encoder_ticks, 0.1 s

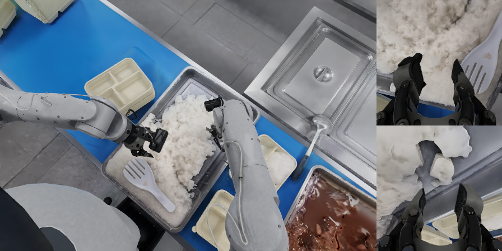R joints 7 -87 -37 -51 13 -8 58, 520 -71 71, 8 -1 -100, 83 -56 7, 49. L joints 55 -34 -37 -128 37 -13 -59, 294 90 143, 17 -51 -85, -95 -31 -1, 43. Camera 263 -96 902, 22 18 -96, 63 -77 0
2131,1063,1623,1464,2198,1951,2712,49,2676,1659,1625,589,2467,1901,1376,43

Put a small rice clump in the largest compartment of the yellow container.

2119,1056,1619,1481,2196,1947,2706,50,2677,1659,1625,589,2468,1901,1376,44
